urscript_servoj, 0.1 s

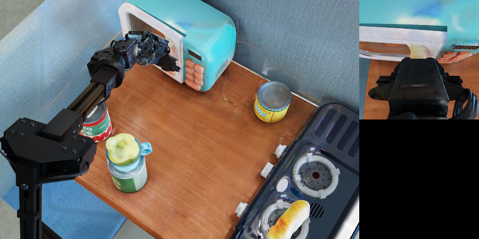R joints 15 30 -7 -17 33 27, 478 98 97, 58 -2 -82, -3 -100 1, 23. Camera 45 -224 859, 39 26 -88, 55 -84 0
servoj([0.2573, 0.5320, -0.1163, -0.2886, 0.5793, 0.4689])
rq_move(135)

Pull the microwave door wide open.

servoj([0.3661, 0.4659, -0.0194, -0.5410, 0.6643, 0.9370])
rq_move(252)
